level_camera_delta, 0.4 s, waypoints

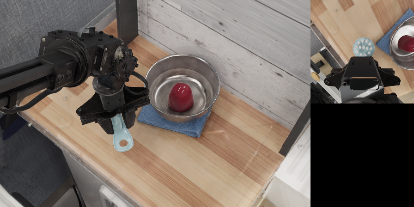R -54 527 299, 2 100 -1, 94 -1 34, 21. Camera 591, 0 85 53, 100 0 0

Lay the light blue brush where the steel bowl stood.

R549511438503502499479
